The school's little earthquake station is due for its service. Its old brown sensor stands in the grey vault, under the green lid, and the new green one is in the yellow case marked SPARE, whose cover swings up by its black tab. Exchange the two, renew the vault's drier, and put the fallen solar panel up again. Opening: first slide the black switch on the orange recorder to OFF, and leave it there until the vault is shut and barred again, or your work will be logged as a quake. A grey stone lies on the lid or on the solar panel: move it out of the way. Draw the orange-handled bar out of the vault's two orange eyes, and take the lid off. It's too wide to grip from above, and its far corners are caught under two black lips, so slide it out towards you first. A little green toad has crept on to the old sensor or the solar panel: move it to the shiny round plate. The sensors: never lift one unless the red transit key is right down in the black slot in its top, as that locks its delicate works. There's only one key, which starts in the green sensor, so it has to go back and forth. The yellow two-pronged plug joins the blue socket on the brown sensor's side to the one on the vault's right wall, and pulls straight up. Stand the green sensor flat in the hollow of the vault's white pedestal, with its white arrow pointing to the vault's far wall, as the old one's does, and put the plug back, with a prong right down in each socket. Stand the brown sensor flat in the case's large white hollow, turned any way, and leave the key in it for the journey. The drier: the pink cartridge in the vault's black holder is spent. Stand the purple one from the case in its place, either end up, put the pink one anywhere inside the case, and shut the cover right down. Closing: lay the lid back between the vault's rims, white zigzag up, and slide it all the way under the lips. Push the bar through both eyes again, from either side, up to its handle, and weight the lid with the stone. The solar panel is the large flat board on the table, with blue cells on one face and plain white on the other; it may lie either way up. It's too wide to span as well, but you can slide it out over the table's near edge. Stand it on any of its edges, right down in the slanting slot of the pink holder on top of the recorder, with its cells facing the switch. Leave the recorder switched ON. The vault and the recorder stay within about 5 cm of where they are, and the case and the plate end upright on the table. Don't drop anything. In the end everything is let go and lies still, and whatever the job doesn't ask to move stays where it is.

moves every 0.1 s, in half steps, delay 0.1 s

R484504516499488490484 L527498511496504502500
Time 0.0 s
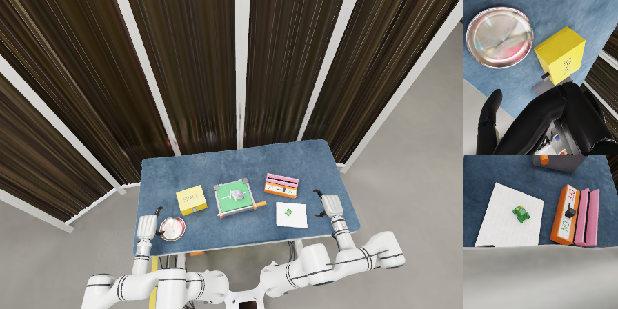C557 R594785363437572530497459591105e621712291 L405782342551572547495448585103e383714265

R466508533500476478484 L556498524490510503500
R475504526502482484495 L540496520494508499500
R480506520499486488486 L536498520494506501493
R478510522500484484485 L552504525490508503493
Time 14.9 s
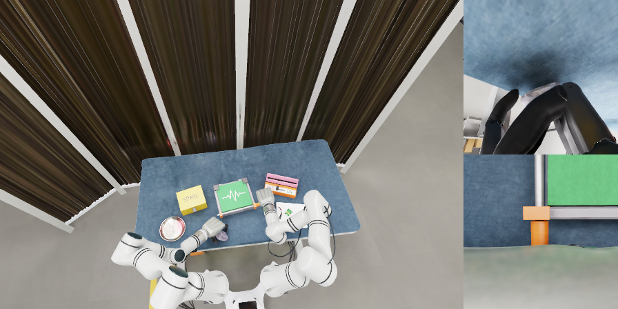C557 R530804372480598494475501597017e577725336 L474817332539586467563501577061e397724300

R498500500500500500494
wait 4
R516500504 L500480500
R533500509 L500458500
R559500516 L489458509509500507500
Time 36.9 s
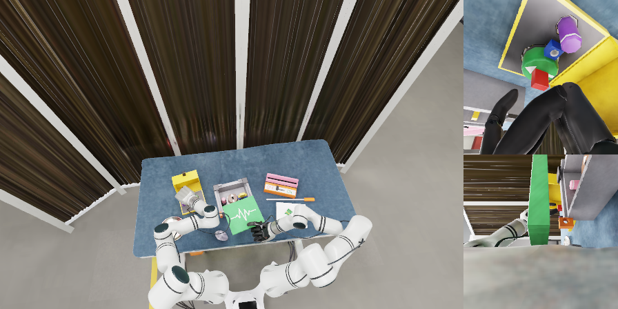C557 R509790335414499552499600500008e609731308 L436801382534586538425500567062e423739312

R522534460502494500496
R525544448
R513524469498498502496
R509528471498496502496
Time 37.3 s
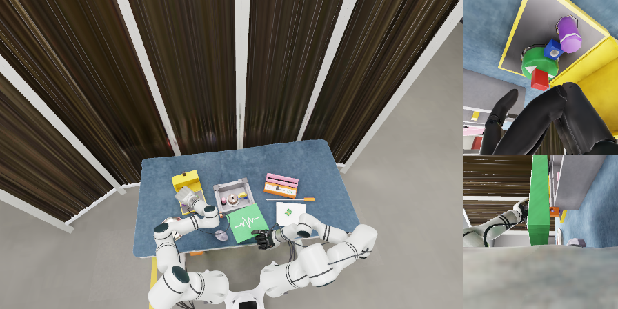C557 R513797328413500549500600500008e612733300 L436801382534586538425500567062e423739312

R515544467502496502496
R522556458498496502496
R513534471
R505532486500500502496
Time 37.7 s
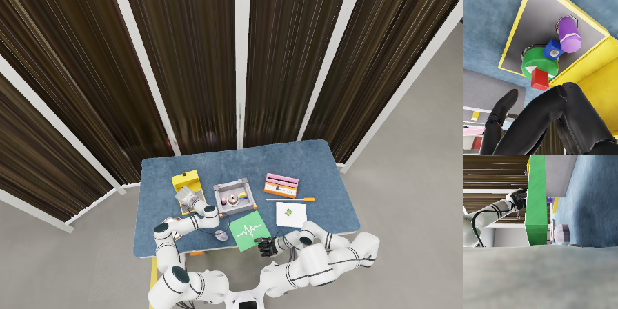C557 R517806321411500546500600499008e613736294 L436801382534586538425500567063e423739312

R503538488502496502496
R507540487
R503530492
R501524494500498500496
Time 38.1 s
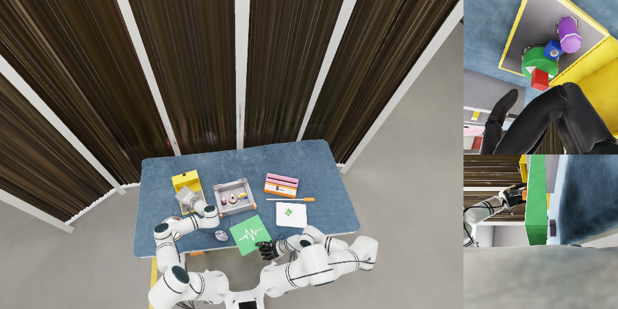C557 R518814319410499544499600500008e613738292 L436801382534586538425500567063e423739312

R501520494
R500512496
R498508500
R498510502
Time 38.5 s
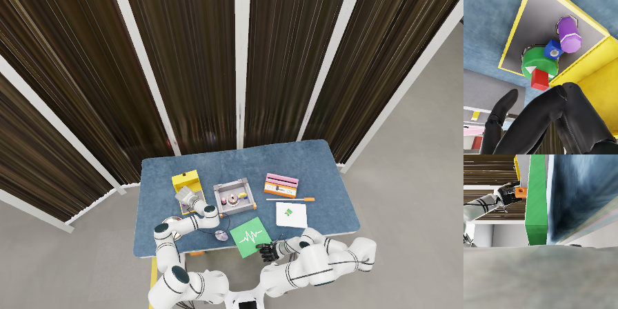C557 R518817318410500543500600500008e612739291 L436801382534586538425500567063e423739312

R498506502
R496506502
R496508502
R496506500
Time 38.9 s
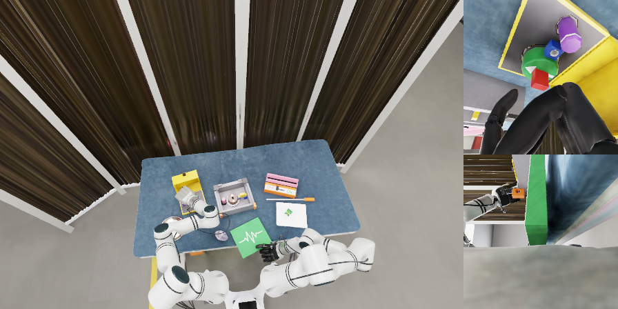C557 R518819318410500543500600500008e611740291 L436801382534586538425500567063e423739312

R498504500
R498502500500500502535
R500500500500500502535
R498498502500500500520
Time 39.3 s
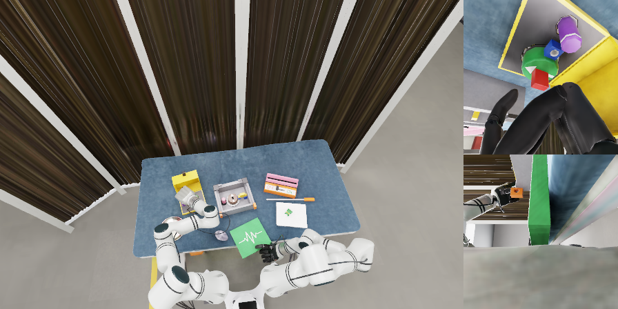C557 R518820318410499543499600500030e611741291 L436801382534586538425500567063e423739312

R498498502500500500505
hold
hold
hold
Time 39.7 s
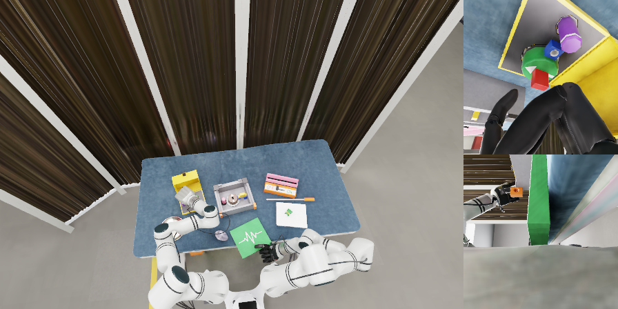C557 R518820318410499543499600500032e611741292 L436801382534586538425500567063e423739312

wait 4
L500516498
L500530496
L501530494
L500524496
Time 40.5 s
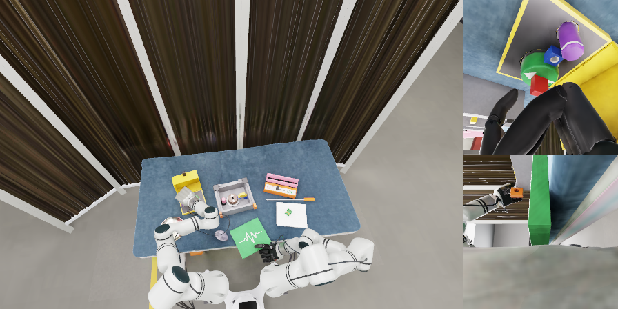C557 R518820318410499543499600500032e611741292 L436805381534586538425500566063e423740312

L500522498500498500500
L502522498e509496507
L504518498e507492511
L502514500
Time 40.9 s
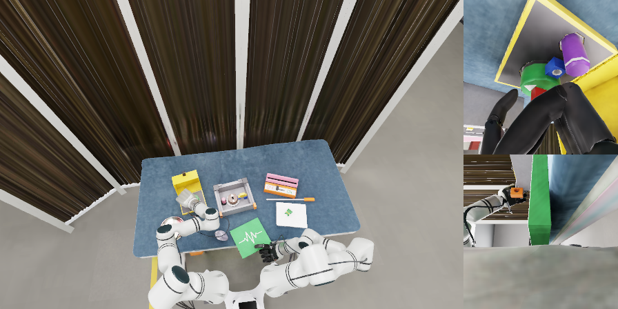C557 R518820318410499543499600500032e611741292 L436809381534586539425500566063e425741312

L500514500
L502516498
L504512498
L502506500500498500475
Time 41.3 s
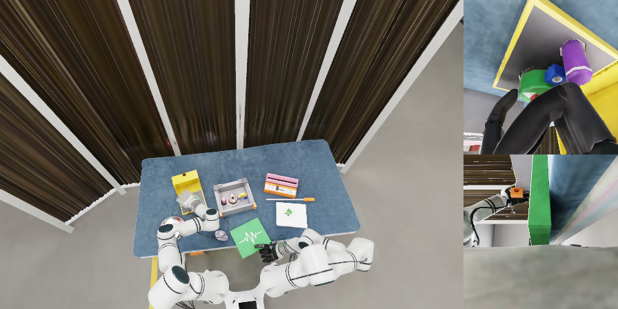C557 R518820318410499543499600500032e611741292 L436811381534586539424500566059e425741312

L502502500500498500475e505494507
L504500498500500500491e501492506
L500500498500502500492
L500500500500500500492
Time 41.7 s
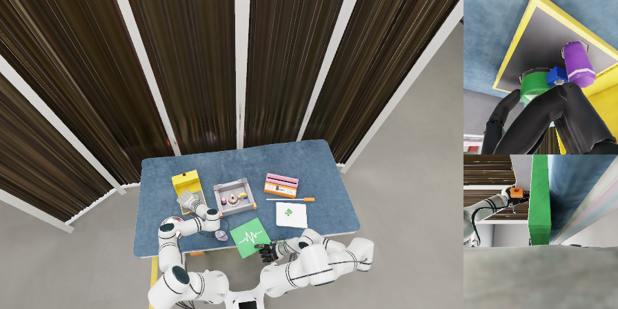C557 R518820318410499543499600500032e611741292 L436811381534586539424500565053e426740313

hold
hold
hold
hold
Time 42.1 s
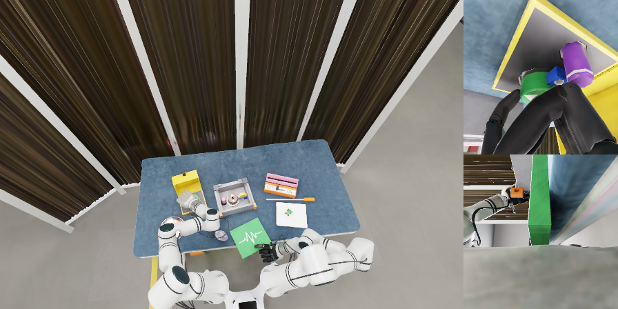C557 R518820318410499543499600500032e612739291 L436811381533586539424500565053e425740313

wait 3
R519500492 L500484500
R536500484 L500468500
R557494474 L498462502502512500490
R565484471 L498466498502524500490
R544490480 L490482497500516502490
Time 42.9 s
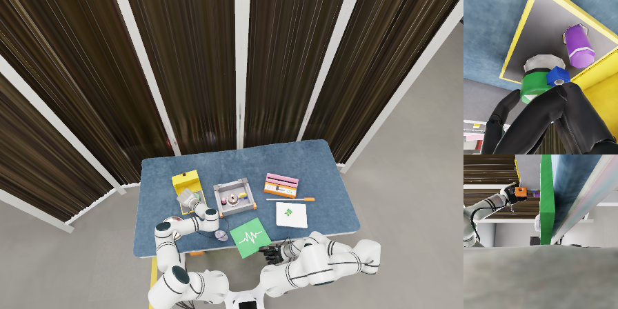C557 R528818313410499543498600500032e616732288 L437805380538586535431500573053e420737313

R533474495 L492486497500516502490
R528446503 L503486492500522500490
R538438506 L497484492502524500490
R534442522 L497486490500524502490
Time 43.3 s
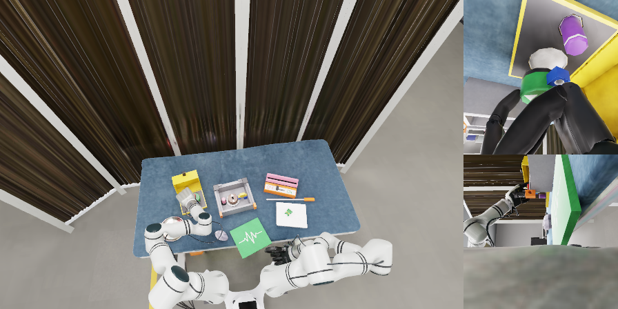C557 R533809313410498543498600500032e620723287 L438802379543585530442500581053e413733310

R530448537 L499486488500524502490
R527448547 L503486488502524500490
R519470528 L497492494502514500490
R513484528509492491500 L499492490500520502490
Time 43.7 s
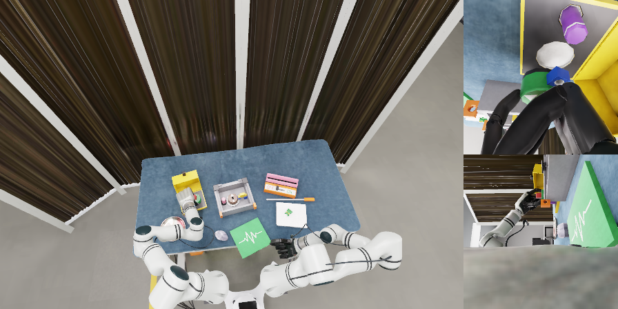C557 R537799321410498543498600500032e621712291 L439800376546585524455500589053e405728307

R511482533516482486500 L506488483500532502490
R506480541522476482500 L506486479500536502490
R504486537522474480500 L504488476500536502490
R503486532522472480500 L506490477502538500490
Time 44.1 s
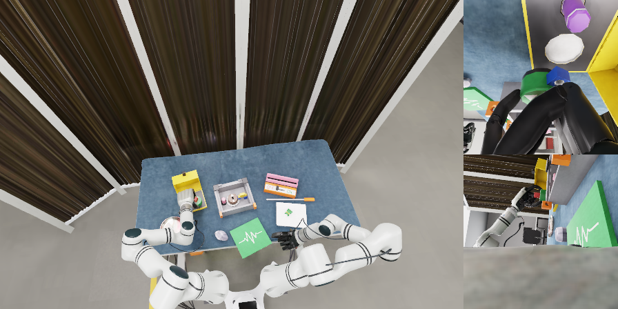C557 R539796329404506528510598516032e619706298 L442798371551585509482500598053e396721301

R502488534522474480500 L506492477502538500490
R502490534524474480500 L507494475500538502490e471452473
R502490534524474478500 L509494475500538502490e475456473
R500492534522474478500 L509496475500538502490
